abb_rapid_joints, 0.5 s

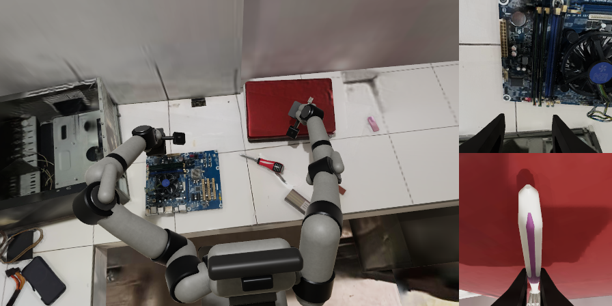R joints -44 15 -21 -36 -107 -34 -37, 623 -321 78, 40 -27 -88, 57 82 0, 10. L joints 40 149 48 -112 53 21 -52, 466 281 171, 0 0 -100, -100 -3 0, 35. Camera -33 45 1291, 38 -2 -92, -9 -100 -1
T_ROB_R: MoveAbsJ [-44.4,15.2,-20.7,-36.3,-106.8,-34.3,-36.8], vmax, fine, tool0;
T_ROB_R: g_MoveTo 9.7;
T_ROB_L: MoveAbsJ [39.6,149.4,48.2,-112.1,53.1,20.5,-51.7], vmax, fine, tool0;
T_ROB_L: g_MoveTo 35.3;

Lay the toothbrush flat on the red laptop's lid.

T_ROB_R: MoveAbsJ [-44.4,15.2,-21.4,-36.4,-106.5,-34.3,-37.5], vmax, fine, tool0;
T_ROB_R: g_MoveTo 0.0;
T_ROB_L: g_MoveTo 36.3;
